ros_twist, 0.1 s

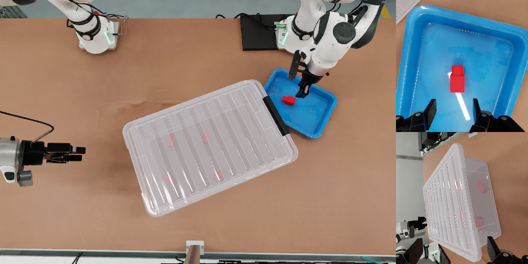R 679 -360 294, -11 84 -53, 6 -53 -85, 89. L 338 467 124, 0 0 -100, -95 32 0, 55. Camera 865 35 1058, -33 -2 -94, -1 100 -2

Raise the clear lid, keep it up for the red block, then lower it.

right_twist: {linear: {x: 0.000, y: 0.000, z: 0.000}, angular: {x: 0.00, y: 0.00, z: 0.00}}
right_gripper: {position: 0.089}
left_twist: {linear: {x: 0.000, y: 0.000, z: 0.000}, angular: {x: 0.00, y: 0.00, z: 0.00}}
left_gripper: {position: 0.056}
